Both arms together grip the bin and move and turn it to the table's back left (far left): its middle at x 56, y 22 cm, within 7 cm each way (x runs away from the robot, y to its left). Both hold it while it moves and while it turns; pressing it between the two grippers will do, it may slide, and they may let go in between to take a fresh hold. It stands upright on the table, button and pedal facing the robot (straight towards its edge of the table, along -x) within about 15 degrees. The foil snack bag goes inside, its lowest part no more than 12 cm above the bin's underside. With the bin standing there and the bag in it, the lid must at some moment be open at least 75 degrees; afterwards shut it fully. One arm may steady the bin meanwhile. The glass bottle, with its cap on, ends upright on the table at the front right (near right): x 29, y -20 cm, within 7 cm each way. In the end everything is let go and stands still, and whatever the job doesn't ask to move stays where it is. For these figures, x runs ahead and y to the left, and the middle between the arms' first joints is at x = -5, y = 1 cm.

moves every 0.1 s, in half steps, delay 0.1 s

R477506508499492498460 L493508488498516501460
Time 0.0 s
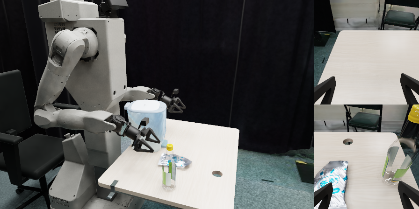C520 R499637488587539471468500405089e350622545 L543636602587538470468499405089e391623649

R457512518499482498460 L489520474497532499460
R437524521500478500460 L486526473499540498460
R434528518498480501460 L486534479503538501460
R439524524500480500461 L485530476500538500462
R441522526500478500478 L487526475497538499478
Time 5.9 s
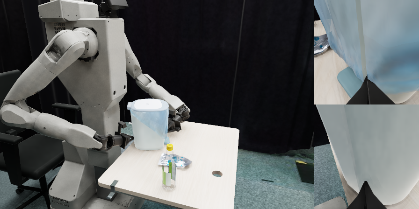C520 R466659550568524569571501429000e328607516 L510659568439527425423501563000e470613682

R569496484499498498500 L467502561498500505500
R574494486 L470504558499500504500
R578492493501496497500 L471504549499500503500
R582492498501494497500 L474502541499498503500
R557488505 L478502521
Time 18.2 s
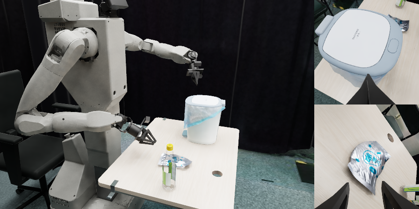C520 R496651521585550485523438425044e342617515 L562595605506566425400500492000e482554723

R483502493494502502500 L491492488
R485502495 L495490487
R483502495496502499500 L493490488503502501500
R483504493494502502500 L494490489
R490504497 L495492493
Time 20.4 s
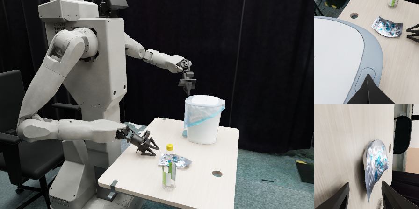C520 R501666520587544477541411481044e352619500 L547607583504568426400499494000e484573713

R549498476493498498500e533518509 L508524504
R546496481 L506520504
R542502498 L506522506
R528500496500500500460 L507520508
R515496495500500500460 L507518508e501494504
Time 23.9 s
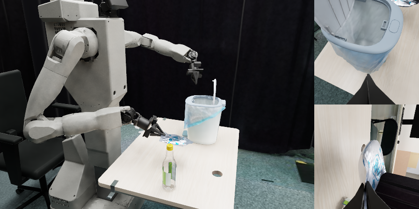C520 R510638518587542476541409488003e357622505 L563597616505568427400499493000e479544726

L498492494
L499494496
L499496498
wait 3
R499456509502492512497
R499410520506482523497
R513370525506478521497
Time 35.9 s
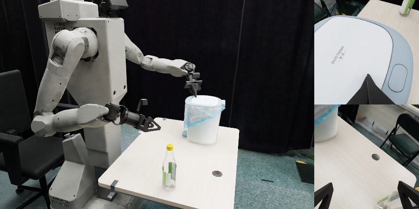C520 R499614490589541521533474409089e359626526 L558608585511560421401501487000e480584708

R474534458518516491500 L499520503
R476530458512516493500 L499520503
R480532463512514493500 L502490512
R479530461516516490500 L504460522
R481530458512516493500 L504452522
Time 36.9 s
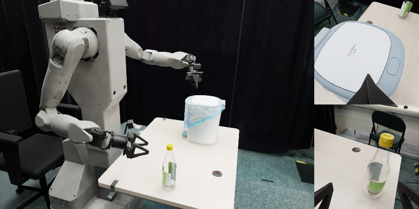C520 R489629469596526505507492401089e358625540 L561596594512561422401501486000e480573715

R504518488507506495500e495498493 L495486521
R503522484507508495500e491498488 L494486525
R502520487503506497500 L501486525
R500512489503504497500 L500486517
R500512489504504499500 L498490511
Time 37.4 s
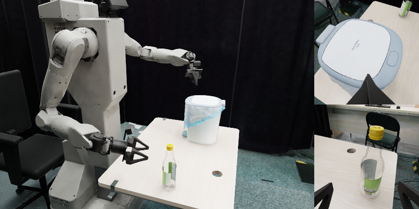C520 R490632466598522501501497400089e358625540 L561593599512561422401500486000e479567719

R500510489504504499500e494498489 L498490511
R500510489503504497500e491498486 L498490511
R500510489501504497500 L500488513
R499508492 L499492509
R501504497 L497496503
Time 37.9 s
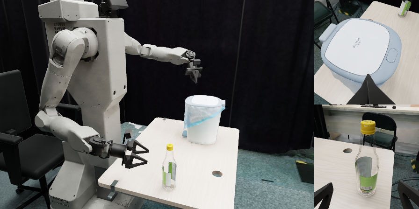C520 R490635463598520498498499400089e357625539 L561592602511561422401500486000e478564721

L498496501
L497496499
L497494499
L497494499
L500496500
hold
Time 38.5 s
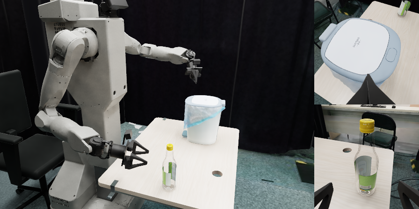C520 R490635463598520497497499400089e358626539 L560591603511561422401500486000e478563722

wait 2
R520520497
R541542496
R537536497
R545524494
R555526493e534512471
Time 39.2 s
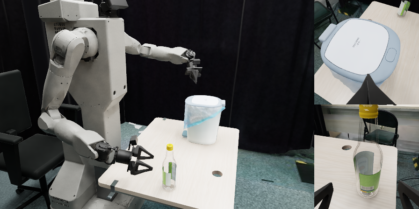C520 R496642464598520498497500400089e362627538 L560591603511561422401500486000e478563722

R542528491e524508472
R548518498
R558514490
R546518492
R553506500
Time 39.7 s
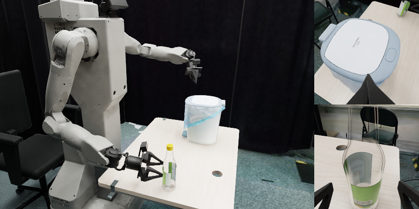C520 R508649462598521497497500400089e370630533 L560591603511561422401500486000e478563722

R554502497
R549512493
R531502497502500499460
R512496498500500500460
R502496499500500500475e497500492
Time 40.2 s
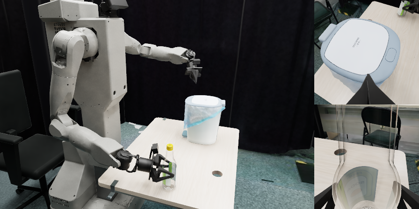C520 R518651462598520497497500400067e379632530 L560591603511561422401500486000e478563722

R500498500500500500490
R497498497500500500489
R497498499500500500490
R501464502
R500428500
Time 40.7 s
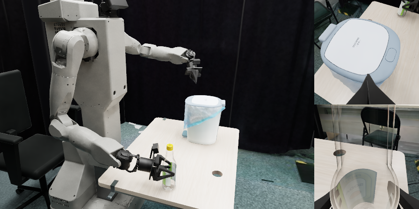C520 R518650462598521497497501400060e378632530 L560591603511561422401500486000e478563722

R503436501
R505462496
R504488499
R504494499
R504490501
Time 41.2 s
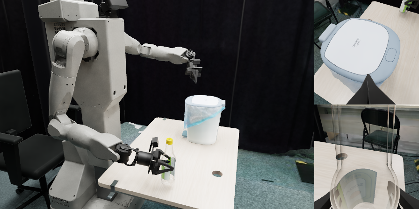C520 R517644462598522497497501400060e377631530 L560591603511561422401500486000e478563722

R504490499
R504490499
R502492499
R502494499
hold
hold
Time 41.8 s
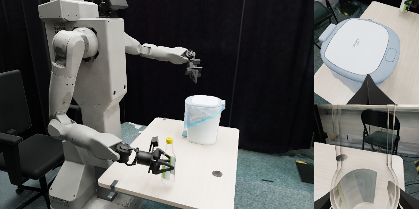C520 R517643462598521497497501400060e377631530 L560591603511561422401500486000e478563722

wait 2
R481500524500496500490
R463498550500490500490
R450500563500488500490
R462518541501494504490
R464516541501494504490
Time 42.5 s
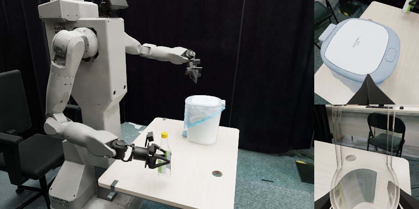C520 R511641469598520503503500400060e370630532 L560591603511561422401500486000e478563722

R461506550501492502490
R452500562500490500490
R464510543501494502490
R462516541501494504490
R457512552501492502490
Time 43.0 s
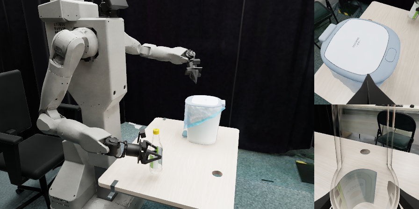C520 R503642480597521509510500400060e360626536 L560591603511561422401500486000e478563722

R450504561500490500490
R464512543503494501490e455480510
R462518541503494503490e456480507
R455514546501492502490
R448508555499488503490
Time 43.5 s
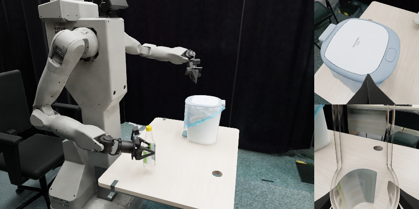C520 R495642492597520516516500401060e350622540 L560591603511561422401500486000e478563722

R461512540501492504490
R460524536501494504490
R453526540500492500490
R444530552501490502490
R460536536501494504490
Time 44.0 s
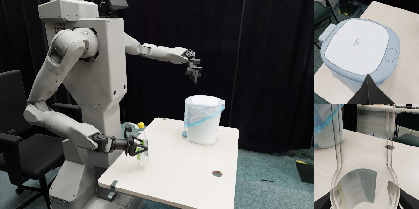C520 R485644502595519524524499403060e341617543 L560591603511561422401500486000e478563722

R481532513
R497526499
R501520497
R500518500501500502530
R498512501501500502530
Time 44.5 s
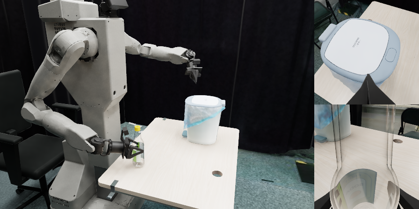C520 R481650505594520526527500404064e338615545 L560591603511561422401500486000e478563722

R498508501501500502521
R496510499
R496512499
R496512499
R496510501
R468502493
R441496485
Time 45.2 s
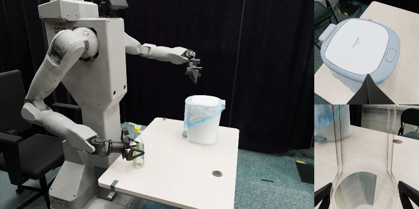C520 R481649505595519526527500404089e337614545 L560591603511561422401500486000e478563722

R429496481
R450502492e473478520
R443478491e470472528
R428450483
R447462489
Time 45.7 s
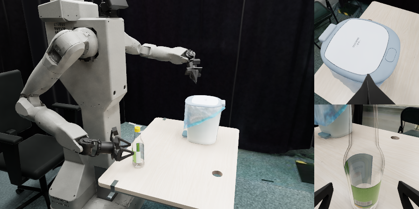C520 R467645501594520527527500404089e330609546 L560591603511561422401500486000e478563722

R473498501
R498508507
hold
hold
hold
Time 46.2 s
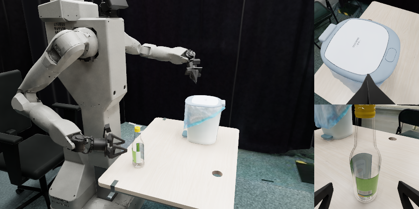C520 R461643500594520526527500404089e325605548 L560591603511561422401500486000e478563722

hold
hold
hold
hold
hold
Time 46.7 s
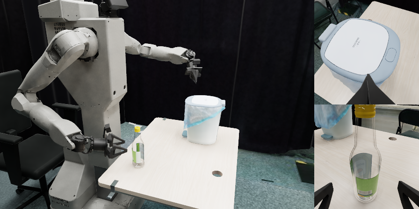C520 R461643500594520526527500404089e325605548 L560591603511561422401500486000e478563722

hold
hold
hold
hold
hold
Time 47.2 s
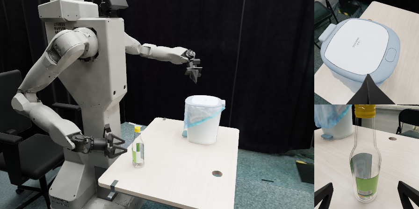C520 R461643500594520526527500404089e325605548 L560591603511561422401500486000e478563722

done
